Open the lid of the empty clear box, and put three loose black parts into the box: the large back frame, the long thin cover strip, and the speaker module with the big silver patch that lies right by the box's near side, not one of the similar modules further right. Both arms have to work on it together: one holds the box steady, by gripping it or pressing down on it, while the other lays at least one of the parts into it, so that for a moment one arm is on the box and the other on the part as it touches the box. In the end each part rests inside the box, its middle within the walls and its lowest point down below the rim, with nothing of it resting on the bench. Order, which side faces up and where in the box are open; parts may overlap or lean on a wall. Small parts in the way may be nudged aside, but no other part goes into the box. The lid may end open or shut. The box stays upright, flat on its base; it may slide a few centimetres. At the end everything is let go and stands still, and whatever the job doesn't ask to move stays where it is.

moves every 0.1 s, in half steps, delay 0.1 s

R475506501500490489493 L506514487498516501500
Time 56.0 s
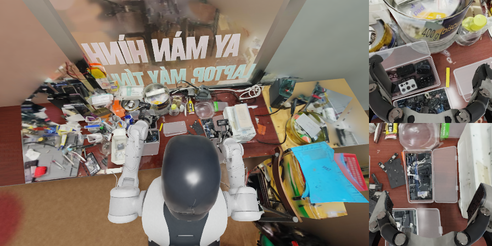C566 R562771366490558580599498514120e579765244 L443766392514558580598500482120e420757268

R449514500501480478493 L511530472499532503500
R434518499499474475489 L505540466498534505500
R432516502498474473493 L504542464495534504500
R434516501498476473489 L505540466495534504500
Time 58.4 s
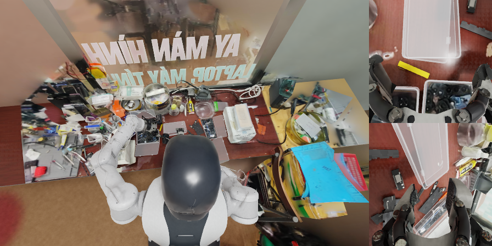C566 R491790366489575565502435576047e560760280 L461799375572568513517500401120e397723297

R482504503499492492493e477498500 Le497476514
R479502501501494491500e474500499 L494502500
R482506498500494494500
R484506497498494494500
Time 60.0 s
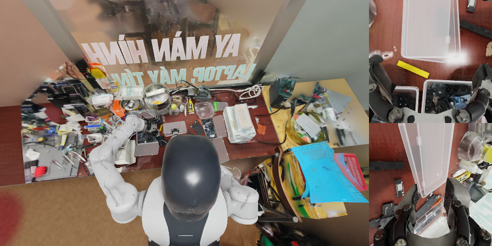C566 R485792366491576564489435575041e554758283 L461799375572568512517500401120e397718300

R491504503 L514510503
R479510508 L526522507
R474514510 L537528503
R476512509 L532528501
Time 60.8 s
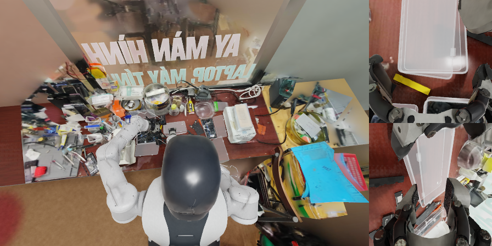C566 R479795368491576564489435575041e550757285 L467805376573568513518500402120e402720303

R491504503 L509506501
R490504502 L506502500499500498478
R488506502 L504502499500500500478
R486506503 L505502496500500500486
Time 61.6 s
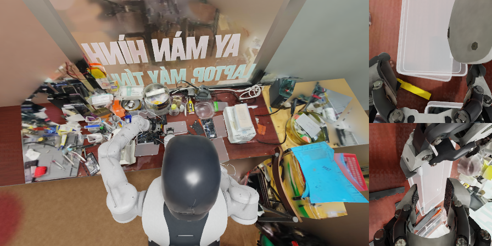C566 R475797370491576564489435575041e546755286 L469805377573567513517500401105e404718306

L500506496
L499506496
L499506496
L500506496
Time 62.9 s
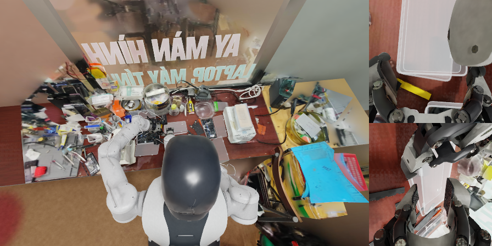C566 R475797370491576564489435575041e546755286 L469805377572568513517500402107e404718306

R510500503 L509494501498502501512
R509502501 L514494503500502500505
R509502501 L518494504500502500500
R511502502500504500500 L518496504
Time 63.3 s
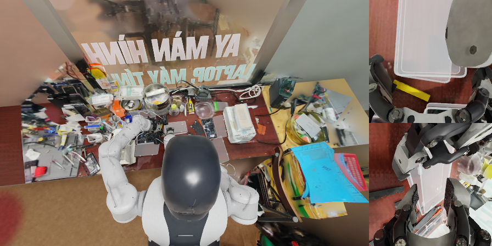C566 R476797370492576564490435575041e546755286 L470806377571569512516500401119e405718306

R511502500 L517494504e514486514
R508502499 L508496504e512486515
R506502500 L500500504
R506502500 L501498504499502498479
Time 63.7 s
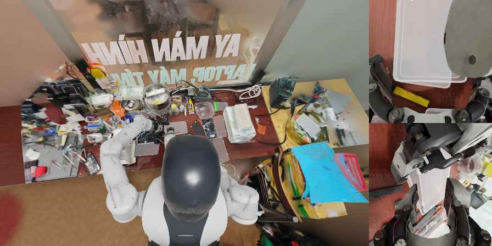C566 R476797370492576564491435575041e546755286 L471806377571570511516499401119e407717308

R506502500 L506494504501502497479
R504502499 L503494503502500499487
L501498502500500500488
L501498502500500500489
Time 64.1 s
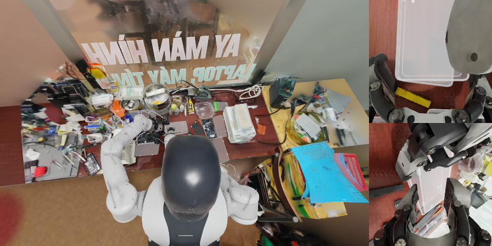C566 R477797370493576564491435576041e546755286 L472806377572569511515500401111e407717308

L501500502500500500489
hold
hold
hold
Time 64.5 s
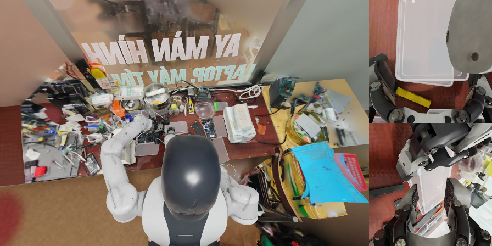C566 R477797370493576564491435576041e546755286 L472805377572569511515499401110e408716308

hold
R504514511498498501500
R508526521
R508524522
R502514516
R496508512
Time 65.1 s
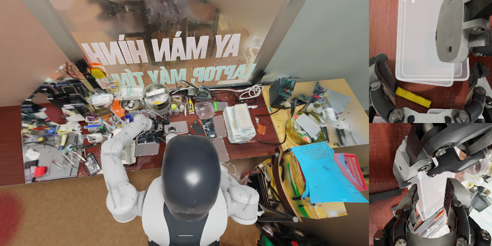C566 R479802374493577563491436576041e547754288 L472805377572569511515499401110e408716308

R493506509
R495498504513498501500
R496492500525498504500 Le505486509
R496494495529498504500 Le505486509
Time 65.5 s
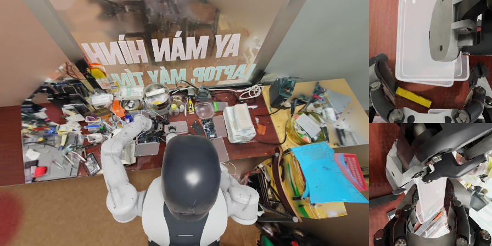C566 R479802375492572569491431572041e548754288 L472805378572569511516499401110e408716308

R495494493529498504500
R495492491529496504500
R495492491531496503500
R496494500530494506500 L498500505
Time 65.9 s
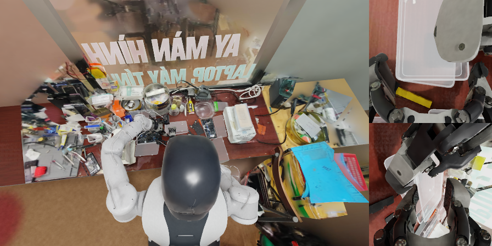C566 R479799375490555583493416554041e553757284 L472805378572569511515500401110e408715309

R494496507528490507500 L498500511
R499494515515486511500 L496500518
R500492517502480516500 L495500521
R504482528497478520500 L495500521
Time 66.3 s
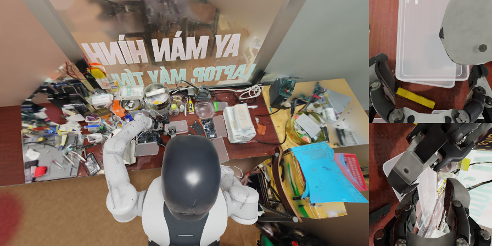C566 R478798376477541588497409542041e560758284 L472805380572569510515499401110e412716311

R506478534496480523500 L495500521e529496515
R510474533494486524500 L495500515e522492513
R510472528492490524500 L495502508
R510468526487498522500 L494500507503500501514
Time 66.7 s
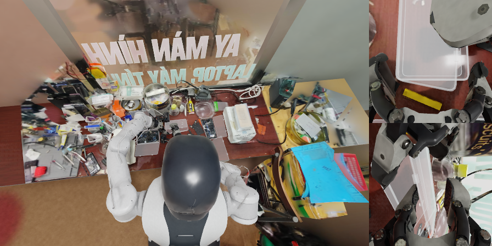C566 R479794382460541582508412547041e567757285 L472805382572568510515499401110e415716312

R512466527484506519500 L493500505503500501511
R509462531482510520506 L470480500501498502508
R513466534478514521506 L453454500
R507476523488508513500 L463460505
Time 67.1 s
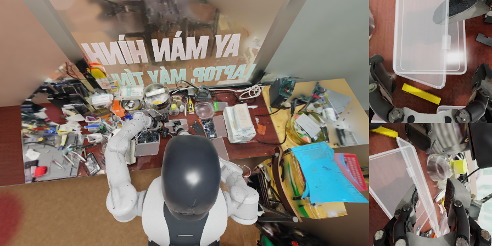C566 R482789387459548578523423559045e568756287 L467803381571570510516499401119e412714311

R510476526490510512511 L464472501
R516478530482514515510 L450476493
R522472541481520518516 L442476500501500497491e477472496
R522476541483524517511 L458480501501500497491e487476500
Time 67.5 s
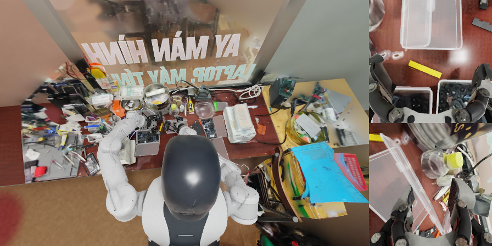C566 R485786392461552576534431564057e565755288 L459799381571569510515499401118e406710310

R515482539487522516515 L473488502500500500473
R508482540491518516510 L484490502500498500478
R505488526495510510506 L494492502502500499487
R502494523498508507505 L497490503501500497477
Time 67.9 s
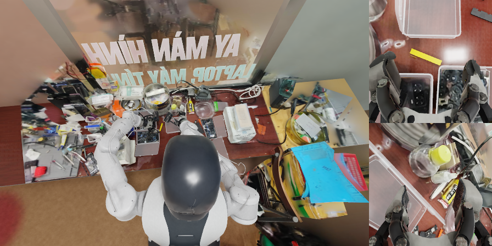C566 R488783400466555577550442564074e560753291 L454798380571570510515499401091e404707310

R500496523496508508500 L497490503501500497479
R498494522496508508500 L495492504502498499487e505484507
R497492516500504504500 L496492506e507484508
R496496512500504504500 L501494502
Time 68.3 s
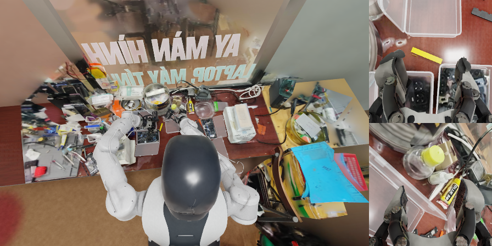C566 R489783403468555577556445562077e557752293 L453798380571569511516499401070e404706310

R497496514500504506500 L505492502
R495496515500504506500 L503492503
R496498517498506505500 L501492504
R496498517498506507500 L501494504
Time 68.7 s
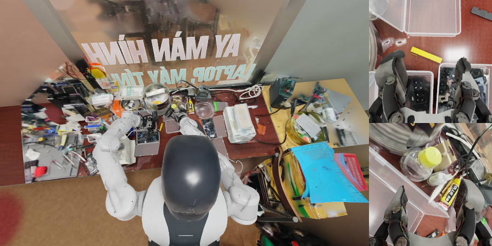C566 R489784406470556577560448561077e556751294 L453797380571569511515500401070e405705311

R495494510 Le512492508
R498496505 Le512494508
R494494502
R494494502
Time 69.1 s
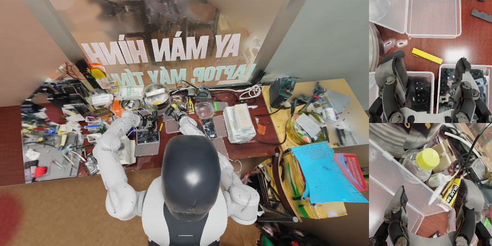C566 R489784407470555578562449560077e554751294 L453797381571569511515500401070e405704311

R494494502
R496494501
R498496501
hold
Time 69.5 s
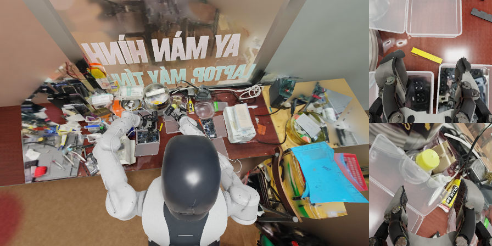C566 R489783407470555578562449560077e554751294 L453797380571569511516499401070e405704311

hold
hold
hold
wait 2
R514502474 L502500499502496493482
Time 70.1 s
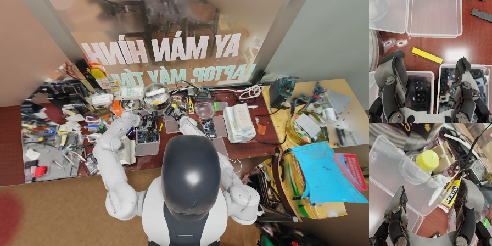C566 R489783407469555578562449560077e555751294 L453797380572569511516500401070e405704311

R527502447499500498500 L504498499501492487482
R529510446 L500502494500492489488
R513516442489494493500 L502502495501490487480
R503522433479492491500 L505498496504488482482
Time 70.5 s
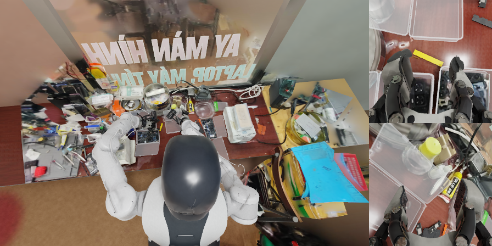C566 R493783397469558576560450562077e560755288 L454796381577562517521500402046e403706310

R494526432474490488500 L504502492504488482471
R486530435470486488500 L504502492504488482480
R481528439469486486505 L504500494502488482471
R480524441469488486505 L504500494502486482480
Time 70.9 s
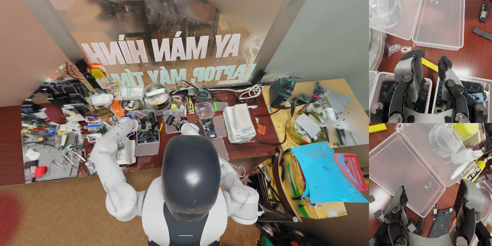C566 R491789385469573561551458575078e560756287 L455796381582552525529501404014e401708307

R480522441469486486505 L502500495502492489492
R482524441469486486500 L500504494
R483526442469488486500
R480526441468486484500
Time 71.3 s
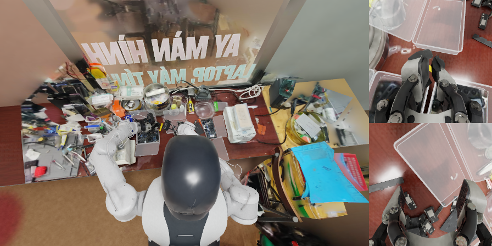C566 R487794372472587540539473588084e554755289 L455796380584546529533500406000e399710306

R489514466481492490500
R491512471485494493500
R493518464481492490500e494484519
R489516464481492490500e506476532
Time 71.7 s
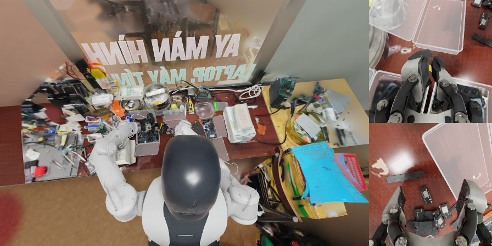C566 R484798363476594524532485594084e550753291 L455796380584546529533500406000e399710306

R500508483490494491500 Le504492505
R506510487493496492500 Le505492507
R501512480491496493500
R503510484493496492500
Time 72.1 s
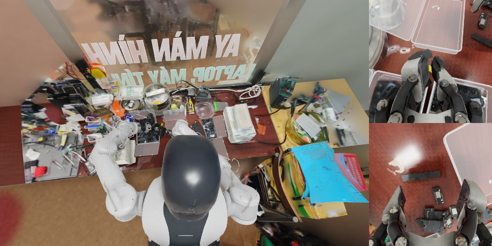C566 R481800357479597513527493596084e551748296 L456796380584547529533499406000e400709306

R505508490493496492500
R505508490493496494500e508480522
R505508492495496493500
R503508490495496493500
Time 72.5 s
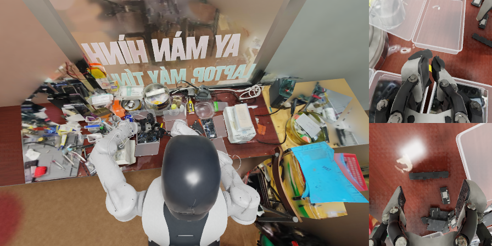C566 R481801355482598508525497597084e553745300 L455796380584547529533499406000e400709306

R500506487494496496500
R502502493e510480520
R504502499e511484517
R508502505
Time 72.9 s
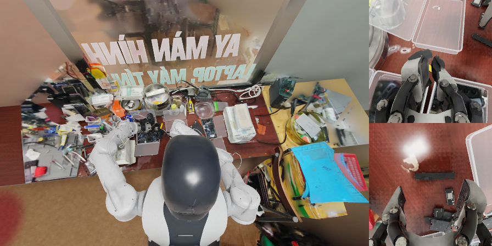C566 R481802353482598504523500597084e553743302 L455796380584546529533499406000e400709306

R504502500
hold
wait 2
R503518501
R501530502
